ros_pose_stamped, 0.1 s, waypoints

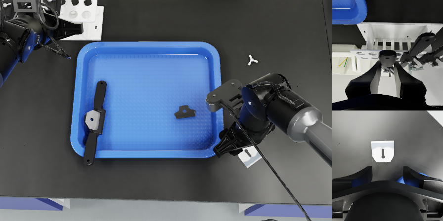R 231 -160 45, -6 -1 -100, -56 83 3, 56. L 467 255 136, 72 -2 -69, 0 100 -2, 23. Camera -3 0 846, 35 0 -94, 1 -100 0
right_pose: {position: {x: 0.2315, y: -0.1601, z: 0.0451}, orientation: {x: 0.295, y: -0.955, z: -0.005, w: 0.030}}
right_gripper: {position: 0.0560}
left_pose: {position: {x: 0.4667, y: 0.2545, z: 0.1363}, orientation: {x: -0.002, y: 0.920, z: -0.011, w: 0.392}}
left_gripper: {position: 0.0233}

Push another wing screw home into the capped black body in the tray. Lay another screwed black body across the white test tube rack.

right_pose: {position: {x: 0.2239, y: -0.1712, z: 0.0344}, orientation: {x: 0.303, y: -0.950, z: 0.023, w: 0.066}}
right_gripper: {position: 0.0568}
left_pose: {position: {x: 0.4683, y: 0.2547, z: 0.1384}, orientation: {x: 0.001, y: 0.917, z: -0.009, w: 0.399}}
left_gripper: {position: 0.0000}
